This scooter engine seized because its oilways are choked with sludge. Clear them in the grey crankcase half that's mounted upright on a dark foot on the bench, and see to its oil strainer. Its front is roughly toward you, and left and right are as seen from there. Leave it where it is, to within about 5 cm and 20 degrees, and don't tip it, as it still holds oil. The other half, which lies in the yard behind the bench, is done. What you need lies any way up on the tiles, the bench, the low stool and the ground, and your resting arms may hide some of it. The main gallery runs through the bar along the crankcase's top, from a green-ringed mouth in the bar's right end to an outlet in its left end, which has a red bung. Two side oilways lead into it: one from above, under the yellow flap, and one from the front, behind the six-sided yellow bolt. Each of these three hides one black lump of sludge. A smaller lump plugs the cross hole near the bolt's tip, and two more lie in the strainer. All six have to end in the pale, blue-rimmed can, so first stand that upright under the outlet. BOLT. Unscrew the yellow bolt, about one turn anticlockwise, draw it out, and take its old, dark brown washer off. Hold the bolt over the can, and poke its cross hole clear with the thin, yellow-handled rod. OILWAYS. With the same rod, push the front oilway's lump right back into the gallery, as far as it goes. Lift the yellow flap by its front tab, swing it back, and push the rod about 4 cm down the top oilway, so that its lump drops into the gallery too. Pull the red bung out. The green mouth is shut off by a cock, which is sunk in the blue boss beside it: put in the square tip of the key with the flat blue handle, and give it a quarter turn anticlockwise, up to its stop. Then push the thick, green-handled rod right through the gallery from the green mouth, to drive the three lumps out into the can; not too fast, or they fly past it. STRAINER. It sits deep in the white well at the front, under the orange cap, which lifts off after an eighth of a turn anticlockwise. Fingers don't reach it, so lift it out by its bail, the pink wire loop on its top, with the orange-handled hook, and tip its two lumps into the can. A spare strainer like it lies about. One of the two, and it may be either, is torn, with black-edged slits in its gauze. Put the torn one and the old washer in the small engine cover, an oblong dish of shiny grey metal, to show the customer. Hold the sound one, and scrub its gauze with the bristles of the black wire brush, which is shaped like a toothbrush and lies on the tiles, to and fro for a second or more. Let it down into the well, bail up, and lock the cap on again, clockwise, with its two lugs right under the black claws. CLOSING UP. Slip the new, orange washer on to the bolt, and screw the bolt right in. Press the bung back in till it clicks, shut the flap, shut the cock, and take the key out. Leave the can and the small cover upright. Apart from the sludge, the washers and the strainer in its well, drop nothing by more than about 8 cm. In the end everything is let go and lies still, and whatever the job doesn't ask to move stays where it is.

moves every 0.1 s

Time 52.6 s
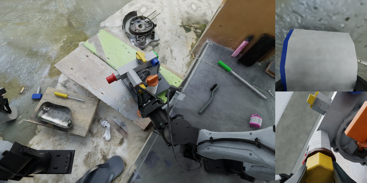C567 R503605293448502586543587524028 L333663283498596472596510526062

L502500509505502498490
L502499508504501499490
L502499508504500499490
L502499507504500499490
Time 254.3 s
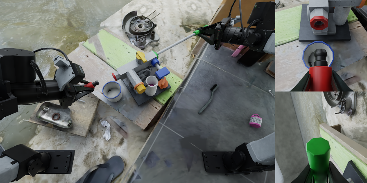C567 R564604358427537557522592468018 L460604293567563539551499414024

R499508496
R500508496498502499490
R500508496
R500508496
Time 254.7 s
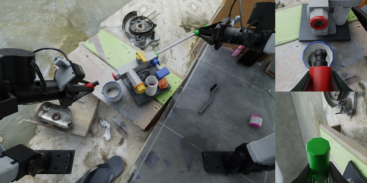C567 R564603358428537558522592468018 L460604293567563539551499414024

R500509496
R500509496
R499508497
R499505498
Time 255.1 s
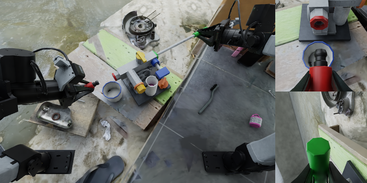C567 R564605357428539558522592466018 L460604293567563539551499414024

R500503499
hold
R502501500
R502501500
R502501500
R502500500
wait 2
R500500500
R498500499
R496500498
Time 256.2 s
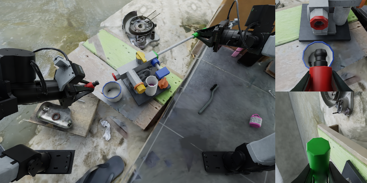C567 R564606357428539558522591466018 L460604293567563539551499414024

R494500497
R492500497
R490499497
R489499496
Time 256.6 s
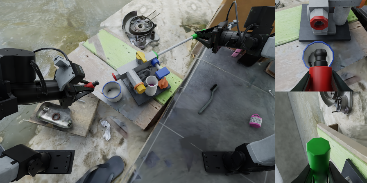C567 R562606356429540558522591465018 L460604293567563539551499414024

R489499496
R490499497
R490499497
R489499497
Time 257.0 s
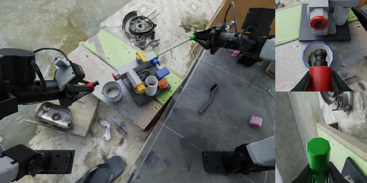C567 R560606354429540558522591465018 L460604293567563539551499414024

R489499497
R489499497
R489499497
R492499498
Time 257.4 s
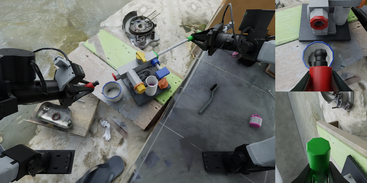C567 R557606353429540558522591465018 L460604293567563539551499414024

R492499498
R491499498
R490499497
R489499496
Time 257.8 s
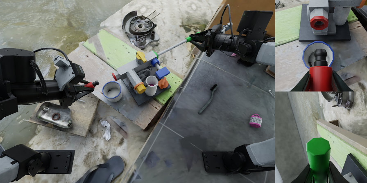C567 R555606352429540558522591465018 L460604293567563539551499414024

R489499496
R492499498
R491500498
R491500498
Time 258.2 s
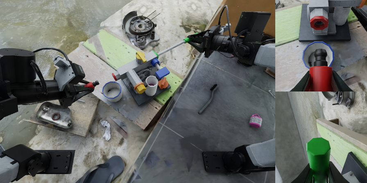C567 R553606350429540558522591465018 L460604293567563539551499414024

R490500497
R489500497
R489500497
R492500498
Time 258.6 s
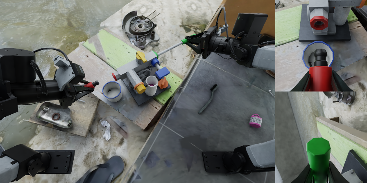C567 R551606349429540558522591465018 L460604293567563539551499414024

R492500498
R492500498
R490500497
R489500496
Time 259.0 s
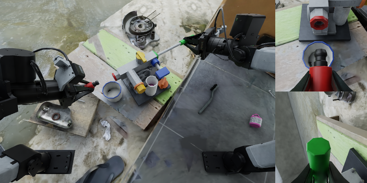C567 R549606348429540558522591465018 L460604293567563539551499414024

R490500496
R492500498
R492500498
R491500498
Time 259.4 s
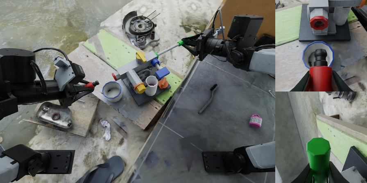C567 R547606346429540558522591465018 L460604293567563539551499414024

R490500497
R489500497
R490501497
R493500498
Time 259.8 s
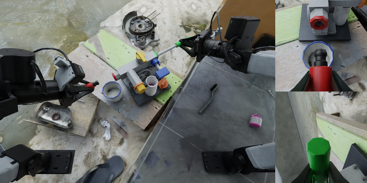C567 R544606345428540557523591465018 L460604293567563539551499414024

R493500498
R492501498
R490501497
R489501496
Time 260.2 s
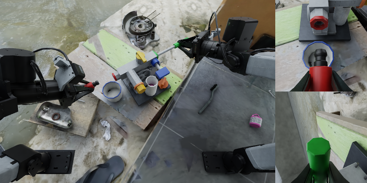C567 R542606344428540558523591465018 L460604293567563539551499414024

R490501497
R493501498
R493501498
R492501498
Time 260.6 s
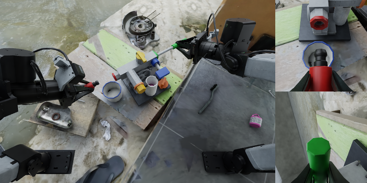C567 R541606343429540558523591466018 L460604293567563539551499414024

R490501497
R489501496
R490501496
R493501498
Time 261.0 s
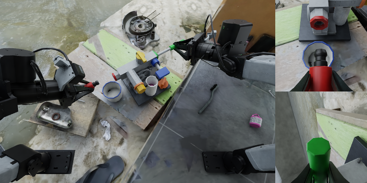C567 R538606341429540558523591466018 L460604293567563539551499414024

R493501498
R492501498
R490501497
R489501496
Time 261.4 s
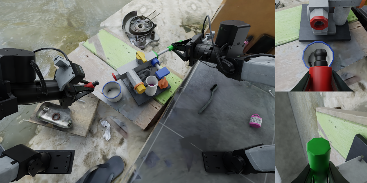C567 R536606340428540558523591466018 L460604293567563539551499414024

R490501496
R493501498
R493502498
R492502498
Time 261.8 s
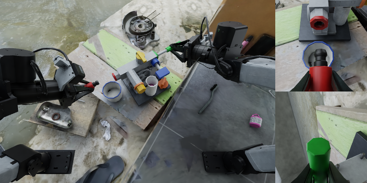C567 R534606339429540558523591466018 L460604293567563539551499414024

R490502496
R489501496
R490502496
R493502498
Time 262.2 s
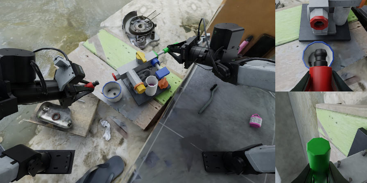C567 R531606337428540558523591466018 L460604293567563539551499414024

R493502498
R492502497
R490502496
R489502495
